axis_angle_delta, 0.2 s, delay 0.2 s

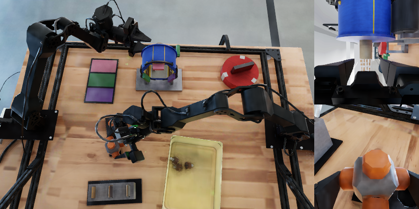R -79 159 52, -37 78 -50, 90 44 2, 76. L 307 54 123, -32 -95 0, -1 0 -100, 49. Camera -232 -10 863, 37 3 -93, 4 -100 -1

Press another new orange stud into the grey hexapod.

right position: 0.0 0.1 -1.1; rotation: 0.66 0.36 0.66 0.2; gripper: 3.5
left position: 0.0 0.0 0.0; gripper: 5.0
